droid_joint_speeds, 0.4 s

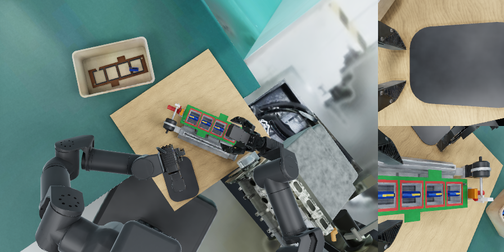R joints -61 -44 74 -94 -19 30 58, 466 -68 149, -6 52 -86, 99 11 0, 91. L joints -22 33 -69 -112 -66 24 -89, 280 71 24, 4 3 -100, -73 68 -1, 55. Camera 356 33 1532, 4 3 -100, 50 -87 0

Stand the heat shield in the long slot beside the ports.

[0.00, 0.00, 0.00, 0.00, 0.00, 0.00, 0.00, 0.15, 0.04, -0.02, -0.02, -0.05, -0.07, 0.12, -0.06, 0.50]
